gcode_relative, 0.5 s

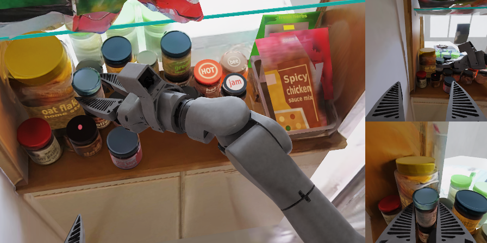R 589 160 138, 61 67 -42, 74 -67 0, 53. L 290 256 238, 94 0 -35, 0 -100 -1, 119. Camera 78 78 903, 47 -9 -88, -20 -98 0

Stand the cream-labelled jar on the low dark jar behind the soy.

T1 G91 G1 X0.5 Y0.3 Z-2.7 A0.2 B0.2 C0.1 S67.9
